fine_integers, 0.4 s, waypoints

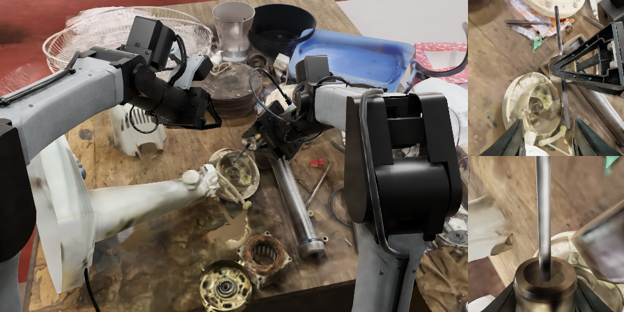R 466 -118 100, 37 60 -71, -43 -56 -71, 38. L 445 -28 178, 33 -59 -74, -50 -77 39, 35. Camera -99 -53 681, 67 -3 -74, -4 -100 0
46604,-11795,10002,-22532,7244,-2296,3788,44549,-2798,17762,24502,-5482,6515,3519

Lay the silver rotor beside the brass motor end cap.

48635,-9846,13406,-21378,7273,-3390,0,44727,-3068,17050,24293,-5644,6396,3390
